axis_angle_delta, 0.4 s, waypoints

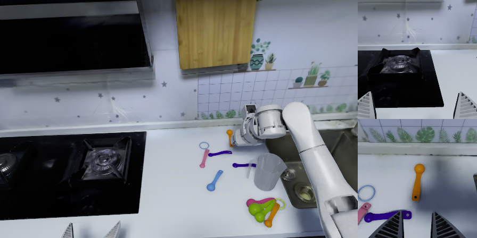R 687 -228 100, 57 1 -82, 1 -100 0, 40. L 334 260 168, 92 -1 -39, -2 -100 -1, 119. Camera 10 26 807, 76 -1 -64, -5 -100 -3

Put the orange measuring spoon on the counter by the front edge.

right position: 9.8 0.3 -6.7; rotation: 0.45 -0.88 -0.13 0.1; gripper: 4.1
